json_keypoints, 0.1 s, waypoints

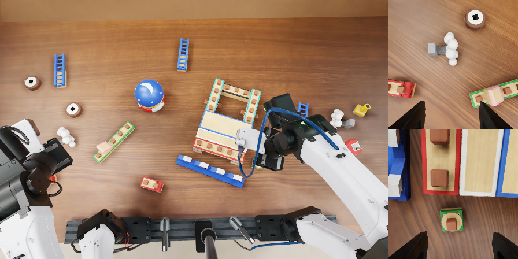R 203 -167 87, 2 15 -99, 96 -28 -2, 55. L 195 377 190, 48 30 -82, 53 -85 0, 43. Camera 61 29 780, 30 -1 -95, -2 -100 0
{"right": {"points": [200.6, -185.2, 205.8, 167.1, -156.7, 88.0, 239.4, -177.9, 86.4]}, "left": {"points": [137.4, 341.1, 288.8, 211.9, 350.0, 190.1, 178.7, 403.5, 189.9]}}

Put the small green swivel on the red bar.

{"right": {"points": [191.5, -195.6, 197.6, 159.9, -168.1, 79.0, 232.9, -186.8, 79.1]}, "left": {"points": [137.3, 342.0, 288.8, 213.0, 349.0, 190.6, 179.2, 403.9, 189.6]}}
